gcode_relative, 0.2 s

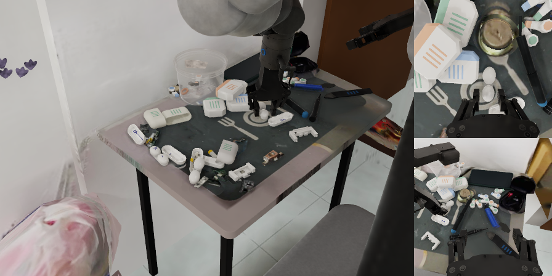R 254 -219 162, 79 14 -59, 16 -99 -2, 72. L 357 -48 17, 16 -13 -98, -64 -77 -1, 29. Camera -119 650 579, 54 -58 -61, -73 -68 0

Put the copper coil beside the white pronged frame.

T1 G91 G1 X0.0 Y0.0 Z0.0 A0.0 B0.0 C0.0 S71.8
T2 G91 G1 X-0.9 Y0.6 Z5.3 A0.0 B0.0 C0.0 S30.4
